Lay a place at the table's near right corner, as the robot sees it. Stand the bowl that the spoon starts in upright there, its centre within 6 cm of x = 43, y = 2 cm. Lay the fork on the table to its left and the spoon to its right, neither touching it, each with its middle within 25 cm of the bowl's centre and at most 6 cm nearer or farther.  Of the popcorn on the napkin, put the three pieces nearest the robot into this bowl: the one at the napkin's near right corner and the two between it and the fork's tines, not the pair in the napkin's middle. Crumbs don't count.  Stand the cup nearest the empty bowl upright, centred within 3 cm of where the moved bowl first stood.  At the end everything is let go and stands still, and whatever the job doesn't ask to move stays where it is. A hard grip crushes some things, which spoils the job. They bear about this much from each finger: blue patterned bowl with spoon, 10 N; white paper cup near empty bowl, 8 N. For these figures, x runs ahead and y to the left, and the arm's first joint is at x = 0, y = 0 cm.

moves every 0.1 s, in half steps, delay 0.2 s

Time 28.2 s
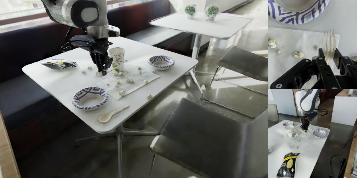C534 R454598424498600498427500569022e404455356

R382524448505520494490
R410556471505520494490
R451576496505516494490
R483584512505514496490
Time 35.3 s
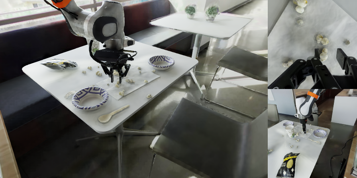C534 R475611430498600500402498520037e421469361

R508510506
R506506505
R503502503
hold
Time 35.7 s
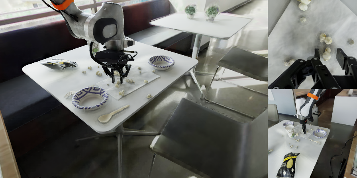C534 R476613431500600500402500520037e422470362

hold
hold
hold
hold
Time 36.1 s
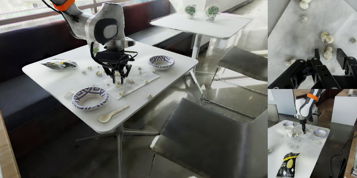C534 R477613431500600500402500521037e422471362

R498500499500498500472
R499500498500498500472
R499500498500500500475
R498500499500500500485
